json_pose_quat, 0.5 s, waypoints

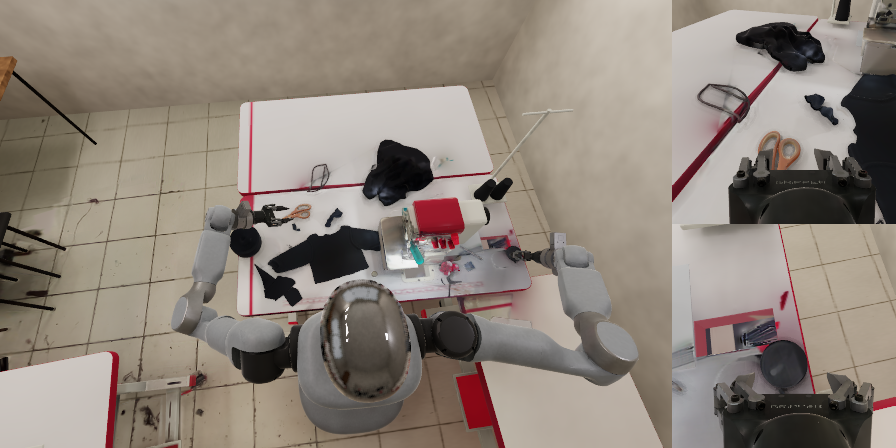R 288 -728 38, 34 -6 -94, -17 -99 0, 86. L 545 205 79, 28 -78 -57, -94 -34 0, 51. Camera -26 36 1285, 39 -2 -92, -9 -100 -2
{"right": {"position": [0.288, -0.728, 0.038], "rotation": [0.014, 0.981, -0.085, 0.174], "gripper": 0.086}, "left": {"position": [0.545, 0.205, 0.079], "rotation": [0.268, 0.724, -0.509, 0.381], "gripper": 0.051}}

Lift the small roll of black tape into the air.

{"right": {"position": [0.306, -0.723, 0.015], "rotation": [0.014, 0.981, -0.085, 0.176]}, "left": {"position": [0.544, 0.206, 0.080], "rotation": [0.268, 0.725, -0.508, 0.381], "gripper": 0.052}}
